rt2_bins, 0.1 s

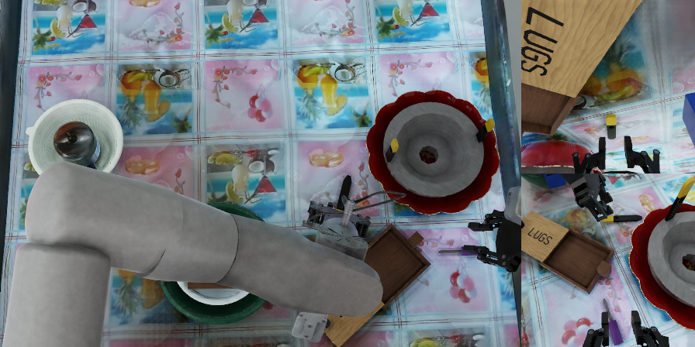R 342 -305 66, 20 67 -72, 96 -29 -1, 27. L 392 -105 44, 47 -14 -87, 30 95 1, 23. Camera 130 21 1089, 30 -1 -95, -3 -100 0

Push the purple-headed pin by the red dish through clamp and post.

0 125 119 124 131 128 148 152 128 128 128 128 128 128 172
